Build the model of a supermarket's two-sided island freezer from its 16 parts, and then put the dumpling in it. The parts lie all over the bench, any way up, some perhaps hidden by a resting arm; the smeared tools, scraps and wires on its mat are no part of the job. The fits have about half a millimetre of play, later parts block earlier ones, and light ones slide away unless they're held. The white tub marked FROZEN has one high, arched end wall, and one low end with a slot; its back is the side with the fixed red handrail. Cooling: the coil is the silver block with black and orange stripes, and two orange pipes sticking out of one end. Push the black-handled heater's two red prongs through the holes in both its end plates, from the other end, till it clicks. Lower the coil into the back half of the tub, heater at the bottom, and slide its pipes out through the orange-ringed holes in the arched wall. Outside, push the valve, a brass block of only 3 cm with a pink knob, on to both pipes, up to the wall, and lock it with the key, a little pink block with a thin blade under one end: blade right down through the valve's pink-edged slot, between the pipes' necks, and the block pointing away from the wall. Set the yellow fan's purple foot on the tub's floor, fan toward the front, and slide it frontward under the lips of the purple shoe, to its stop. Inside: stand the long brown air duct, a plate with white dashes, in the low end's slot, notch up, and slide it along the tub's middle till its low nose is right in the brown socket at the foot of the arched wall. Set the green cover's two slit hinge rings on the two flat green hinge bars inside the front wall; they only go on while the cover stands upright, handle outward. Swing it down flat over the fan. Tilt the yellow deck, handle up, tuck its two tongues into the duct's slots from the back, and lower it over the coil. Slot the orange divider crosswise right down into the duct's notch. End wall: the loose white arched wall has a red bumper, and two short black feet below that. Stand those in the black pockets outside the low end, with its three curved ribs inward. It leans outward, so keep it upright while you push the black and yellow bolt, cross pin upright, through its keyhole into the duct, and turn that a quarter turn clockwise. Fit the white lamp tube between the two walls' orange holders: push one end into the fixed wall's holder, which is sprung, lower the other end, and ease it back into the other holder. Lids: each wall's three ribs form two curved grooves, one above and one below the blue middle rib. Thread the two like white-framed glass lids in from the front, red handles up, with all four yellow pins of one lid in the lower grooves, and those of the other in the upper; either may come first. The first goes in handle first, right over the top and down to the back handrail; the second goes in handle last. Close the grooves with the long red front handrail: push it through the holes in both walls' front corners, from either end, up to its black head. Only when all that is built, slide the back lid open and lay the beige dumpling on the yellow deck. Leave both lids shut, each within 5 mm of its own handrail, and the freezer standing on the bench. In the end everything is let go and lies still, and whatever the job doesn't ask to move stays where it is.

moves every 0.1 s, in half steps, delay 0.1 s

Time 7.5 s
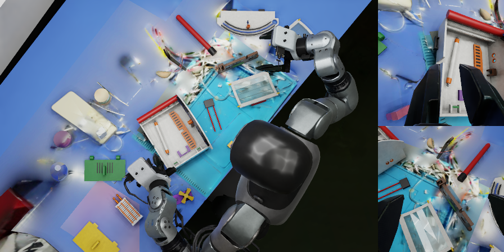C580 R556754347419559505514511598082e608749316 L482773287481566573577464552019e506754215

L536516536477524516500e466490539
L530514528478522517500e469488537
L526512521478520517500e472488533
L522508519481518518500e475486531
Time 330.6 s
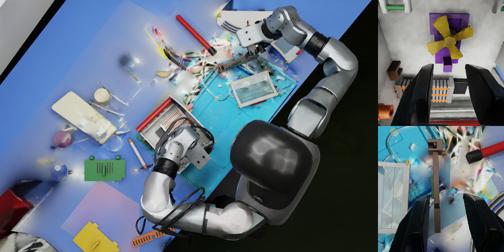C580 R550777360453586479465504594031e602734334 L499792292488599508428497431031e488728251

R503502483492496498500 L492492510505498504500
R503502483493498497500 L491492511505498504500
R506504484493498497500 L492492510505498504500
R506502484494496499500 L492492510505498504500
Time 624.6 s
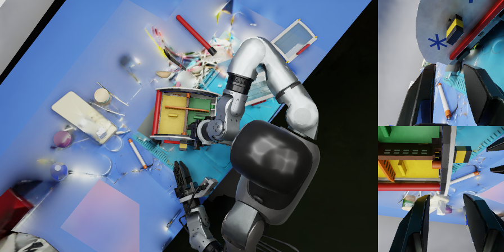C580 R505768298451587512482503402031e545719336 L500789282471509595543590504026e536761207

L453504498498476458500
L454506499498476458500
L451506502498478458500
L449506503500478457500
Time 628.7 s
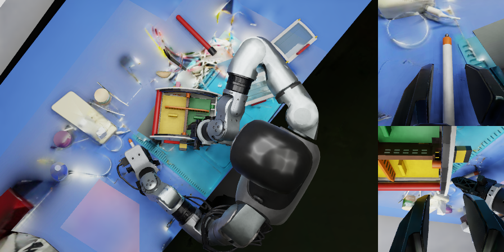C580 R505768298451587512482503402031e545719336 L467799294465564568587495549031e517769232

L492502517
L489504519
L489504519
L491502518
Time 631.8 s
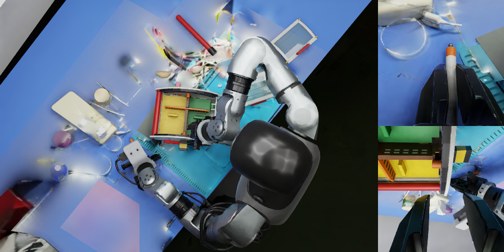C580 R505768298451587512482503402031e545719336 L465801297465563569587496549010e515769235

L501464490
L501474494
L501484497
L498492497
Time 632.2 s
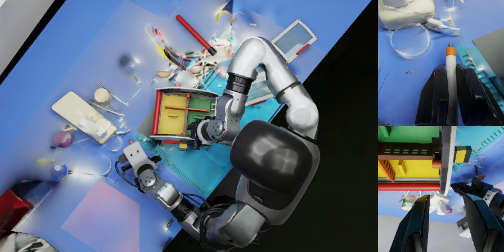C580 R505768298451587512482503402031e545719336 L466797295464564568587497549010e515769234

L496494498
L496494498
L497494499
L497494499
L496494501
L496494501
L497494499
L497494499
L497494499
L496494501
R501498509503502501500e504496502 L496494501
R507498532508506497500e516490509 L497496499
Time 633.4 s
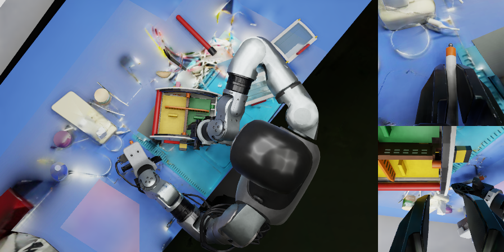C580 R505768298451587512482503402031e545718337 L466796295464564568587497549010e515768233

R518498560512510492500e534482518 L497496499
R533498586516516487500e551476526 L497496499
R547494599516520484500e567470528 L497496499
R560492602517522482500e579468524 L497496499
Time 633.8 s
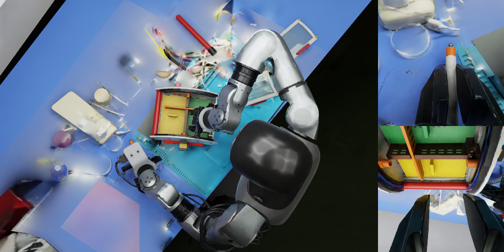C580 R508766310455587523473511404031e552715340 L466796295464564568587497549010e515768233

R573490598513522479500e584468518 L497496499
R580490588510522479500e588472509
R583490570506520479500e583476502
R575492551502518482500e570482497
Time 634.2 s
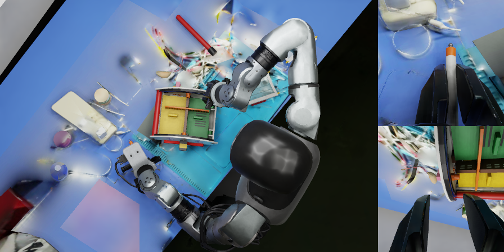C580 R520763329469587537459523412031e567709343 L466796295464564568587497549010e515768233

R561494534500514486500e555486492
R541498518499508491500e534492494
R522504504498502494500e515498497
R512508499498500494500
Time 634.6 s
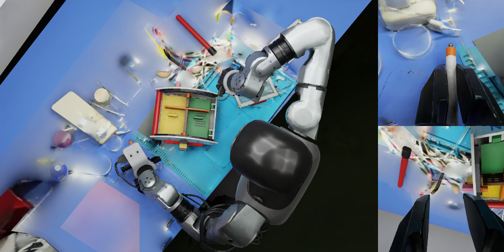C580 R529760335477588541453527416031e577706342 L466796295464564568587497549010e515768233

R506508498
R506506498
R506506498
R506506498
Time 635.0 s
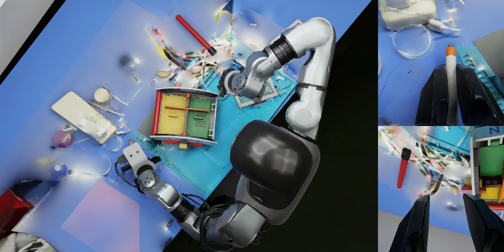C580 R529760335477589541454527415031e577706342 L466796295464564568587497549010e515768233

R504506499
R504506499
R504506499
R504506499
R504506499
R504506499
R504506499
R504504499
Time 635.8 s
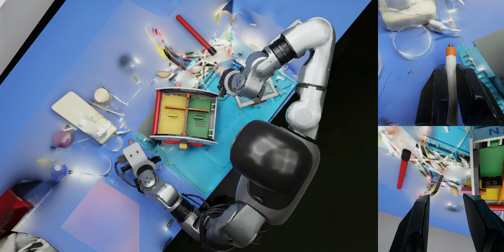C580 R529761335478589540454527415031e577706342 L465796295464564568587497549010e515768233

R503502501
hold
hold
L509458506504504495491
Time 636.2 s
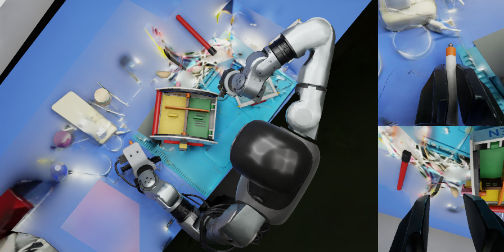C580 R530761335478589540454527415031e577706342 L465796295464564568587497549010e515768233

L519416511506510491491
L539398519509520484491
L557410524509526477491
L568428529506532472491
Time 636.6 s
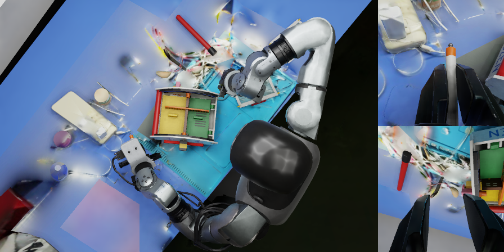C580 R530761335479589540454527415031e577706342 L468783297470562573590493544010e510766235

L570440530500534471491
L572458529492532474491
L573468531486532476491
L559486521488526479491
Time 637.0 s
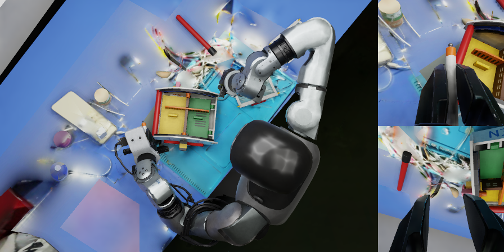C580 R530761335479589540454527415031e577706342 L479768304494563577595480524010e500758240

L564490524484526479491
L564490527477524484491
L576488538470528484491
L580500541467524483491
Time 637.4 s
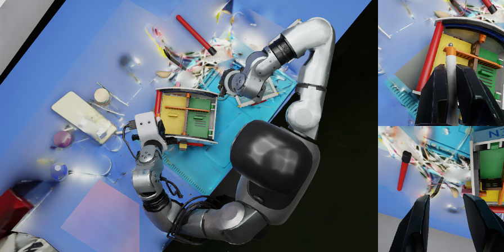C580 R530761335479589540454527415031e577706342 L490764309511571570596475511010e493748243

L555508526475514488491
L549522527476510492491
L543528532478508496491e502468542
L543524539478508496491e504464545
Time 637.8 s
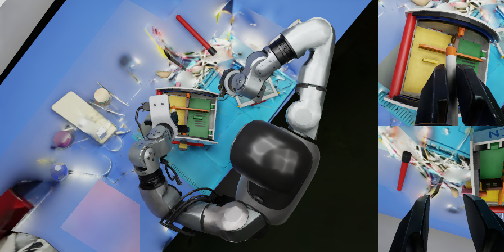C580 R530761335479589540454527415031e577706342 L498765314519580557596472506010e491741251

L526532524483502497491
L519536514489500498491
L510532508493500500491
L506526508496500501491
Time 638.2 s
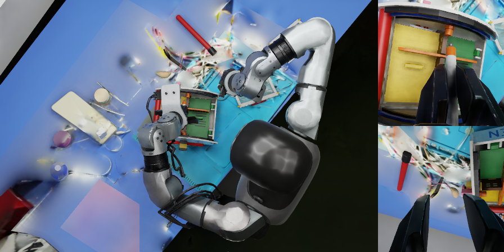C580 R530761335479589540454527415031e577706342 L506772318523586546596472503010e492738258

L503520508496500501491e499492503
L503516508e498490501
L503514508498500501491
L506512508
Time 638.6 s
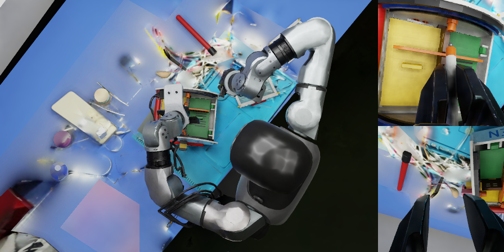C580 R530761335479589540454527415031e577706342 L507776318523587543596473503010e492738259

L501512509498500501491
L504508509
L501502509
L498496508
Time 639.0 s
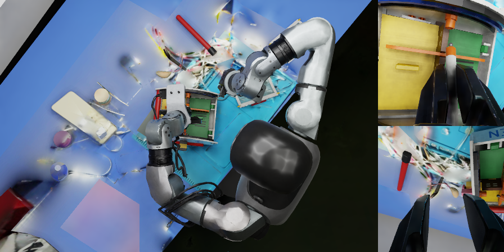C580 R530761335479589540454527415031e577706342 L508779318523588541596474502010e493738259

L498496508
L498494508
L498494508
L498494508
L498494508
L498494508
L498494508
L498494508
L497494507
L499496506
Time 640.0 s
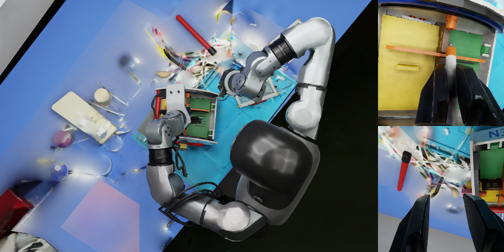C580 R530761335479589540454527415031e577706342 L508779319523588541596474502010e493738260

L498496504
L499498503
hold
L499498503
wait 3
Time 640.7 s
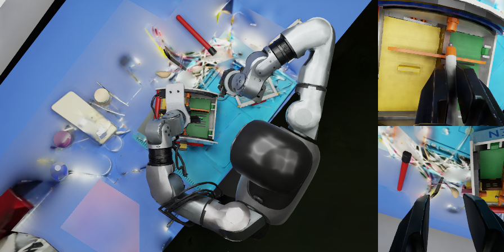C580 R530761335479589540454527415031e577706342 L507778319523588541596474503010e493738260

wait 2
L501504504509500499491
L500508507516500499491
L500510507518500498491
L499510510519500499491
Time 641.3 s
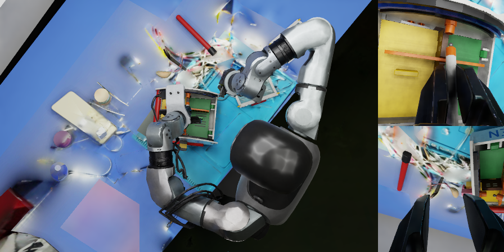C580 R530761335479589540454527415031e577706342 L508779320524586545596472502010e493740258

L501510512522500500491
L499508510519500499491
L499504506512500499491
hold
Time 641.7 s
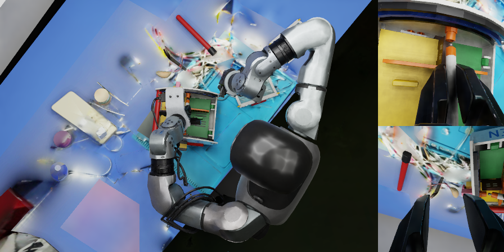C580 R530761335479589540454527415031e577706342 L508780322525579556596471498010e493744254

L501506497
L501506497
L501506497
L501504497
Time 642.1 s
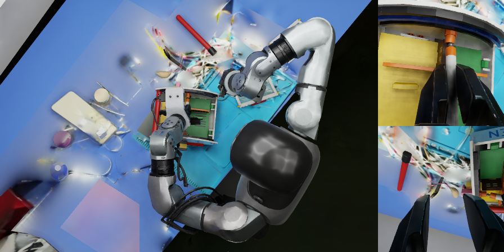C580 R530761335479589540454527415031e577706342 L508780322525578557596471498010e493744254

L499504496
L499504496
L499504496
L501504497
L499504496
L499506496
L499504496
L499504496
L499504496
L499504496
L499506496
L499506496
L499504496
L501504497
L499506496
L499506496
L499504496
L499504496
L499504496
L499506496
L499506496
L499506496
L499506496
L499508496
L501506497
L501504497
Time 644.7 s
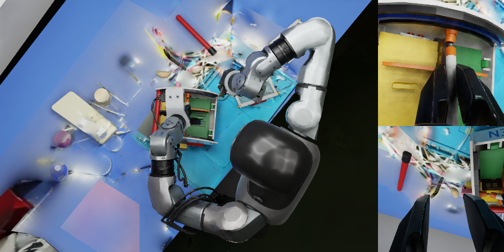C580 R530761335479589540454527415031e577706342 L508780322525578557596471498010e493744253

L501504497
L501504497
L501504497
L501504497
L501504497
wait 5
L497502499499500503491
hold
hold
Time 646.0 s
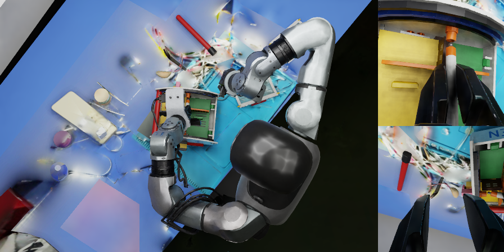C580 R530761335479589540454527415031e577706342 L508781322525579556596471498010e493744253

hold
hold
L498498501
L500496500
hold
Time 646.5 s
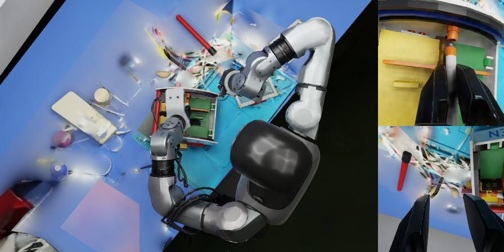C580 R530761335479589540454527415031e577706342 L508781321525579556596472498010e493744253

hold
hold
hold
hold
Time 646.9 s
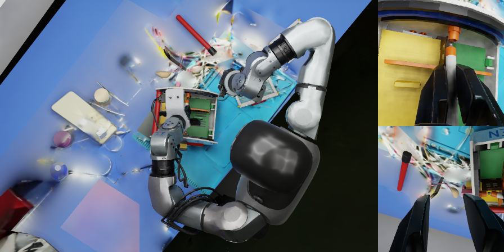C580 R530761335479589540454527415031e577706342 L507781322524579556596472498010e493744253

hold
hold
hold
hold
L499502503504500499491
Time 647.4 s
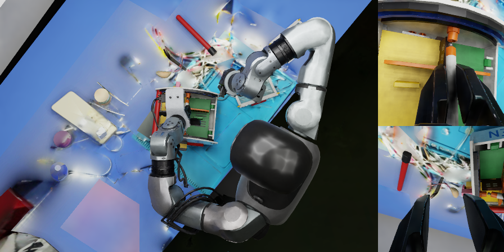C580 R530761335479589540454527415031e577706342 L508781322524579556596472498010e493744253

L500502507506500498491
L501502512509500499491
L502502513509498499491
L501504509506498498491
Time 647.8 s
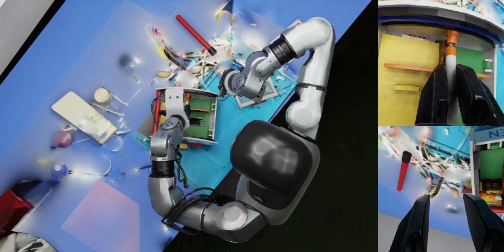C580 R530761335479589540454527415031e577706342 L508781322525577559596471497010e493745253

L502502506
L501502504
L501502504
L501502504
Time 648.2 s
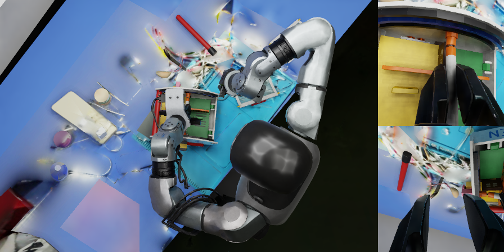C580 R530761335479589540454527415031e577706342 L508781323525576560596471497010e493745252

L501502504
L501502504
L501502504
L501502504
L501502504
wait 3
L501502504504500499491
L501502509507500500491
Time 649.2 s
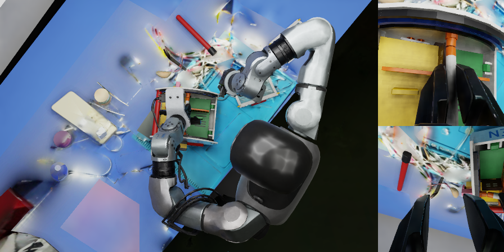C580 R530761335479589540454527415031e577706342 L508781323525576560596471497010e493746252

L501502512512500499491
L502502513512500499491
L499504510519500499491
L499506506523500499491
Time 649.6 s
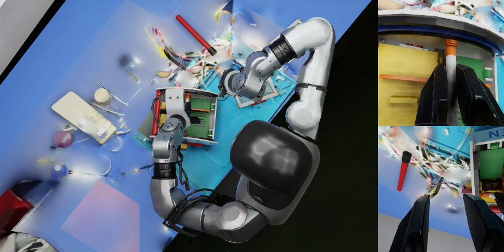C580 R530761335479589540454527415031e577706342 L508781325526572564595470495010e493747251

L501504504528502498491
L501504504524502501491
L499502503516502502491
L501500502508500502491
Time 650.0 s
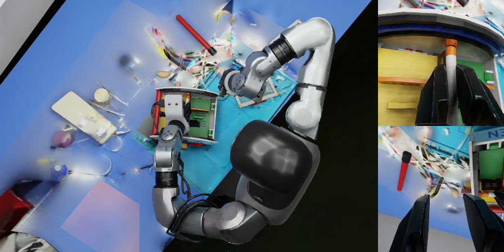C580 R530761335479589540454527415031e577706342 L508782325528561574595469490010e494751246

hold
hold
hold
hold
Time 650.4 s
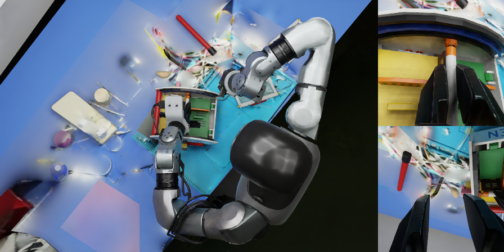C580 R530761335479589540454527415031e577706342 L508782325527560575595470490010e495751245

L501500497
L498500494
L499500491
L498500489
L497500492
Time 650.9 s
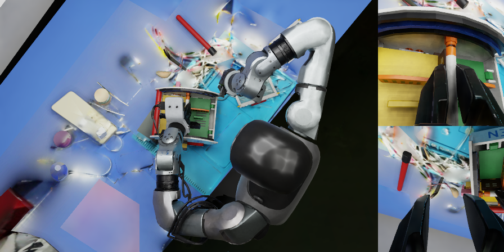C580 R530761335479589540454527415031e577706342 L508782324527559576595470490010e495751244

L498502494
L498502497
L498502497
L499502496
L499502496
L498502497
L498502497
L498502497
L498502497
L498502497
L498502497
hold
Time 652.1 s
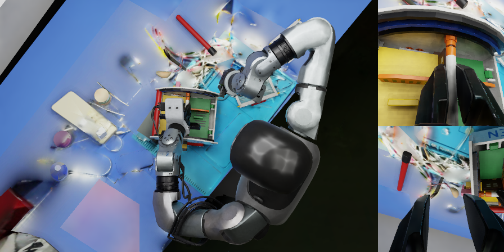C580 R530761335479589540454527415031e577706342 L508782324527559576595470489010e495751243

L498502497498500501514
L499502498498500501514
L499502498498500501510
hold
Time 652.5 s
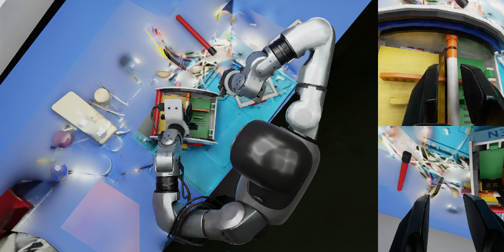C580 R530761335479589540454527415031e577706342 L508782324527559576595470490022e495751243

hold
hold
hold
hold
hold
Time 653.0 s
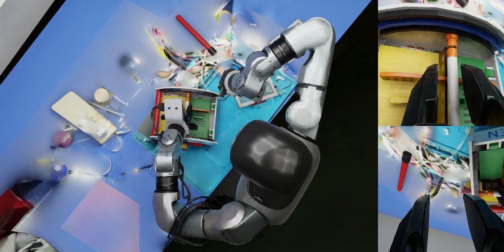C580 R530761335479589540454527415031e577706342 L508782323527559576595470490022e495751243

hold
L499490491
L496480483502500499500
L496474476
L497474473
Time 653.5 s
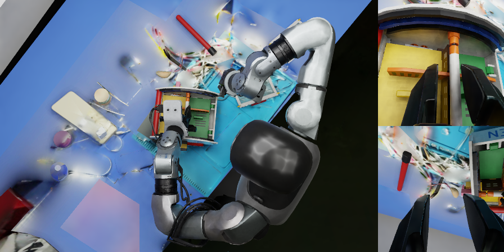C580 R530761335479589540454527415031e577706342 L506780321526560576595472490022e494750241

L499484481
L502492492
L506498498
L503500498
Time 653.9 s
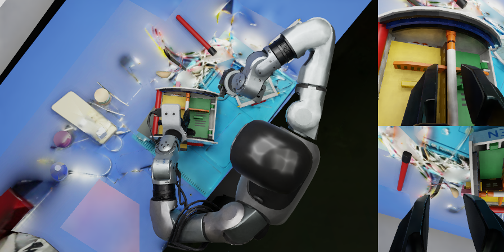C580 R530761335479589540454527415031e577707342 L506778319526559576595472490022e493749238

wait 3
R501502497497500499500e500500500
R503508493493502500500e501502502
R506518487486502497500e503506501
R507526478479504497500e504510502
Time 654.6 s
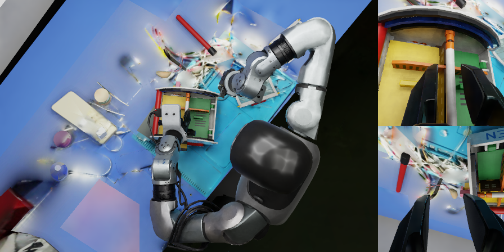C580 R530762334480590538454525415031e577707342 L506778319526559576595471490022e493749238

R507532471472504497500e504514502
R506536462465506497500e505516504
R507538457459508496500e507518503
R510538450453512498500e508518502
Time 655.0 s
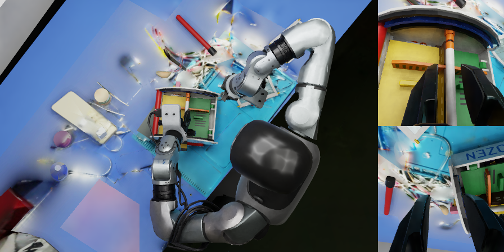C580 R533768331484596525452514413031e578709343 L506778319526559576595471490022e493749238

R512538442448514498500e511520502
R511534440444518499500e514522503
R508530440441522501500e516524502
R507524438440526504500e519524499
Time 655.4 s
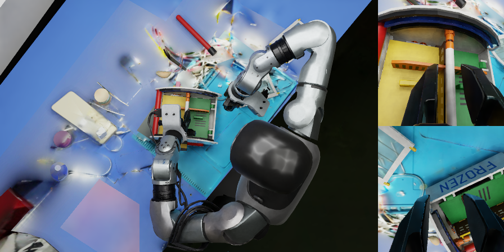C580 R536778321488599492442486420031e581714343 L506778319527559576595471490022e493749238

R503518440438530505500e521524498
R499510445440534507500e524522496
R497504456441540508500e526520495
R496500462443544512500e529518493
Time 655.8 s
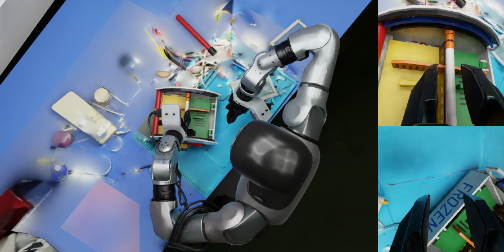C580 R539784311482589459428460443031e585718343 L506778319527559576595471490022e493749238

R495496474446548512500e529516490
R492494488451552513500e529514490
R493494504456556513500e531510489
R498494516460558512500e532508486
